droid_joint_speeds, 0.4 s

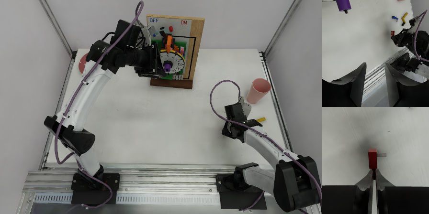R joints 14 65 30 -29 16 34, 220 -279 43, 46 -17 -87, -40 -91 -4, 6. L joints -31 100 123 -67 19 -27, 317 37 348, 40 -63 -66, -34 -78 53, 33. Camera -169 18 962, 49 2 -87, 1 -100 -1

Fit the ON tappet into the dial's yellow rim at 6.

[0.23, 0.15, 0.26, 0.60, -0.44, -0.21, 1.00, 0.00, 0.00, 0.00, 0.00, 0.00, 0.00, 0.63]
